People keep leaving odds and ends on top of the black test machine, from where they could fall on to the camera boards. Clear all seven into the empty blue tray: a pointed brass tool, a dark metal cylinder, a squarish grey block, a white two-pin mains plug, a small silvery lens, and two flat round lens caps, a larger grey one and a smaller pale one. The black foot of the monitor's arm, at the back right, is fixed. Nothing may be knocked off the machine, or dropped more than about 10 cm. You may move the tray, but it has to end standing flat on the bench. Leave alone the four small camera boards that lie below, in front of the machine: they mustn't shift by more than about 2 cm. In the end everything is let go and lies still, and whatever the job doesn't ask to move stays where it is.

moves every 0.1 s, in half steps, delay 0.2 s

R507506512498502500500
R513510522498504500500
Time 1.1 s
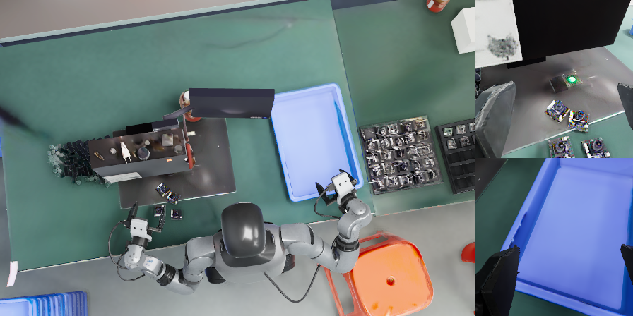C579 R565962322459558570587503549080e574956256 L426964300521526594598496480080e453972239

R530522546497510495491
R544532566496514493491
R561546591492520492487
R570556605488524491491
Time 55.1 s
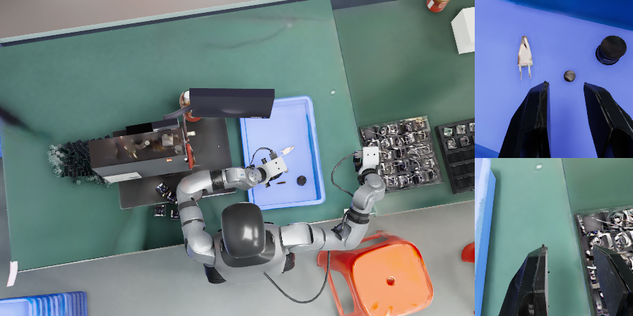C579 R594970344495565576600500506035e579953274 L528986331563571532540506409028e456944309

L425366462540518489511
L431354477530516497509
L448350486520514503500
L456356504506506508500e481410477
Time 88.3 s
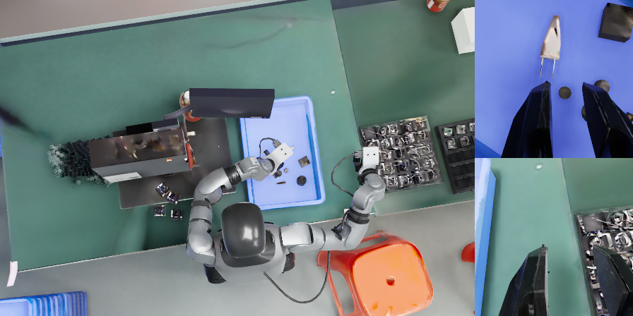C579 R594970344495565576600500506035e579953274 L530994341541585534562501422026e472948310

L480408473504504493531e479500501
L485428476504504491532e486506499
L486448482504502493517
L492472490501502494508
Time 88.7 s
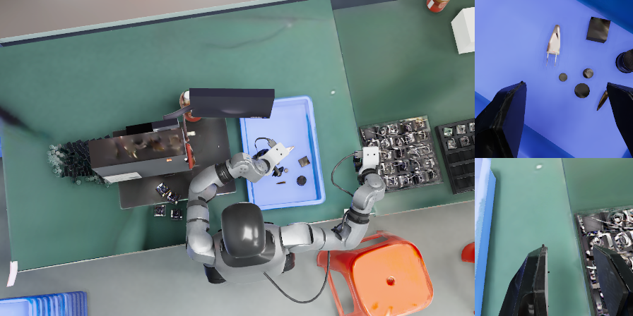C579 R594970344495565576600500506035e579953274 L526978338543583535562501422067e468945311

L493490496
L496496499
L497502497
L499502498
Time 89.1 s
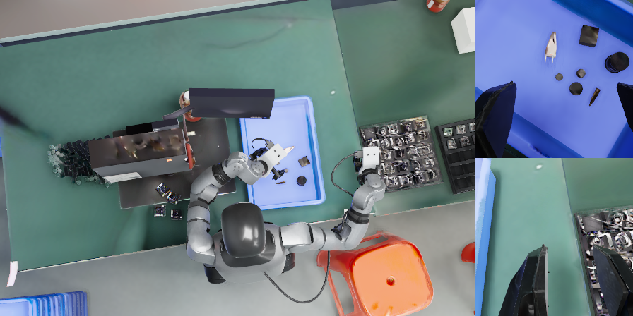C579 R594970344495565576600500506035e579953274 L525973337546581536562500422079e468947310

L499502498
hold
hold
hold
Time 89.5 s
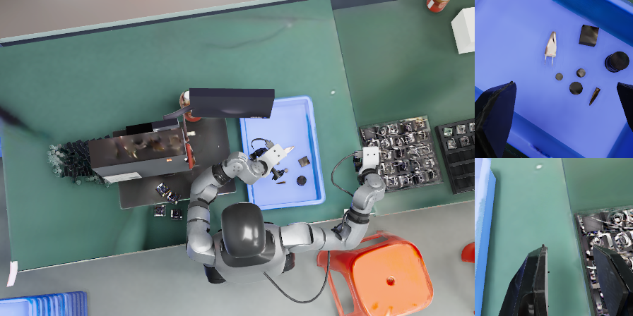C579 R594970344495565576600500506035e579953274 L525973337546581536562500421079e468947310

hold
hold
hold
hold
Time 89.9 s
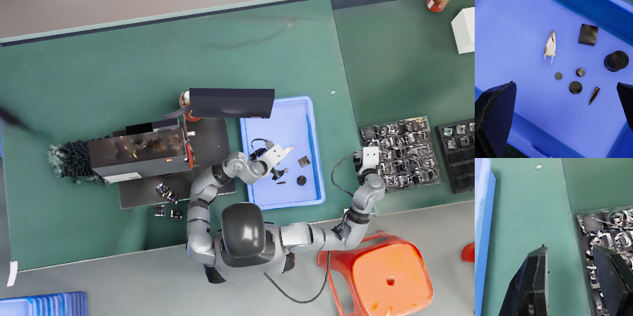C579 R594970344495565576600500506035e579953274 L525973336546581536561500421079e468947310

hold
hold
hold
hold
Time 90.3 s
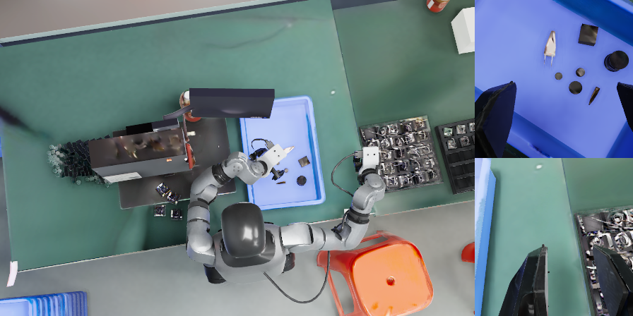C579 R594970344495565576600500506035e579953274 L525973336546581536561500421079e468947310

hold
hold
hold
hold
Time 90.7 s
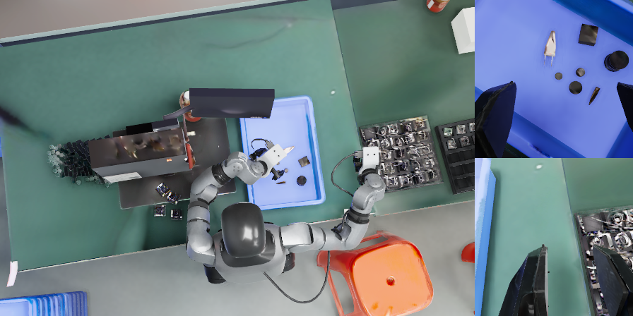C579 R594970344495565576600500506035e579953274 L525973336546581536561500421079e468947310

done
